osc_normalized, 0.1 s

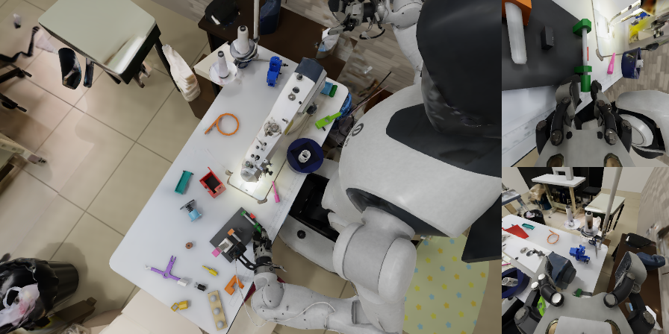R 357 -432 337, 88 41 -25, 42 -91 -1, 120. L 190 308 35, 47 -70 -54, -16 -67 72, 18. Camera 237 308 1017, 12 -21 -97, -87 -50 0

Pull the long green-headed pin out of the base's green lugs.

[0.000, 0.000, 0.000, 0.000, 0.000, 0.000, -1.00, -0.018, 0.001, -0.001, 0.000, 0.000, 0.000, 1.00]
